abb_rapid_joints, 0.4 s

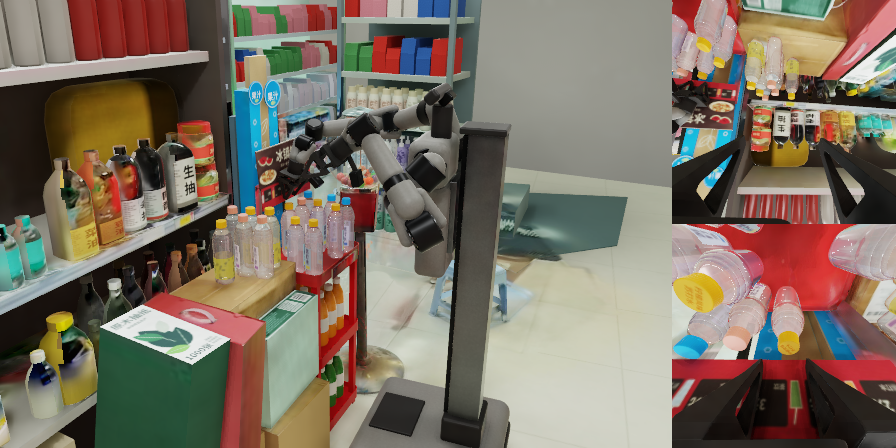R joints -65 36 -54 -85 -43 -45 -71, 530 -116 230, 26 -5 -96, 12 99 -1, 52. L joints 48 76 125 -136 18 -68 -81, 279 250 433, 77 -2 -63, 1 100 -2, 89. Camera -345 1682 846, 34 -88 -34, -93 -36 0
T_ROB_R: MoveAbsJ [-64.5,36.0,-53.8,-84.8,-43.1,-45.2,-70.7], vmax, fine, tool0;
T_ROB_R: g_MoveTo 51.8;
T_ROB_L: MoveAbsJ [47.7,76.5,125.4,-135.9,17.9,-67.9,-80.6], vmax, fine, tool0;
T_ROB_L: g_MoveTo 89.4;

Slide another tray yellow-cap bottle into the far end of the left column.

T_ROB_R: MoveAbsJ [-64.4,35.1,-53.4,-84.0,-42.6,-46.6,-70.7], vmax, fine, tool0;
T_ROB_R: g_MoveTo 52.2;
